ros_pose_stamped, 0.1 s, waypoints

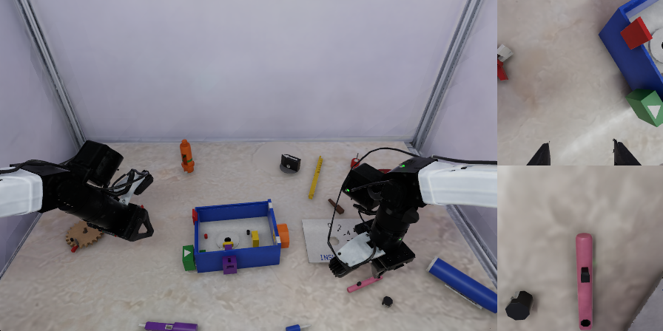R 213 -246 70, 0 0 -100, 93 37 0, 31. L 282 246 112, 33 -33 -88, -43 -89 17, 46. Camera -169 10 665, 77 0 -64, 0 -100 0
right_pose: {position: {x: 0.2133, y: -0.2458, z: 0.0704}, orientation: {x: -0.561, y: -0.828, z: 0.001, w: 0.000}}
right_gripper: {position: 0.0313}
left_pose: {position: {x: 0.2816, y: 0.2461, z: 0.1122}, orientation: {x: 0.950, y: -0.197, z: 0.203, w: 0.130}}
left_gripper: {position: 0.0459}

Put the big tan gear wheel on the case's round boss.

right_pose: {position: {x: 0.2130, y: -0.2462, z: 0.0701}, orientation: {x: -0.563, y: -0.826, z: 0.003, w: 0.002}}
right_gripper: {position: 0.0301}
left_pose: {position: {x: 0.2841, y: 0.2849, z: 0.0968}, orientation: {x: 0.979, y: -0.006, z: 0.181, w: 0.091}}
left_gripper: {position: 0.0381}
